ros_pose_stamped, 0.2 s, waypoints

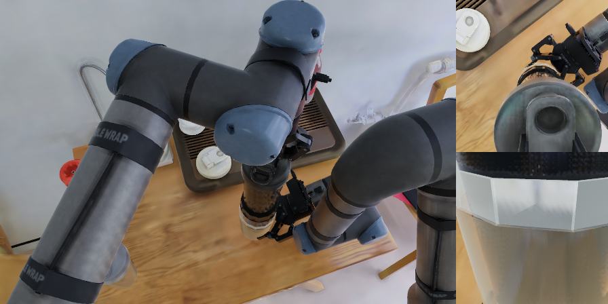R 366 -182 27, 1 94 -34, 100 -1 0, 78. L 369 -189 392, -1 1 -100, -61 -79 0, 34. Camera 70 -12 1007, 47 -16 -87, -32 -95 0
right_pose: {position: {x: 0.3662, y: -0.1823, z: 0.0266}, orientation: {x: -0.582, y: -0.576, z: -0.408, w: 0.404}}
right_gripper: {position: 0.0776}
left_pose: {position: {x: 0.3692, y: -0.1894, z: 0.3919}, orientation: {x: -0.946, y: 0.325, z: 0.006, w: 0.002}}
left_gripper: {position: 0.0340}

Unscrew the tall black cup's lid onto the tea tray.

right_pose: {position: {x: 0.3664, y: -0.1824, z: 0.0267}, orientation: {x: -0.582, y: -0.576, z: -0.408, w: 0.403}}
right_gripper: {position: 0.0376}
left_pose: {position: {x: 0.3692, y: -0.1884, z: 0.3692}, orientation: {x: -0.946, y: 0.324, z: 0.004, w: 0.001}}
left_gripper: {position: 0.0000}
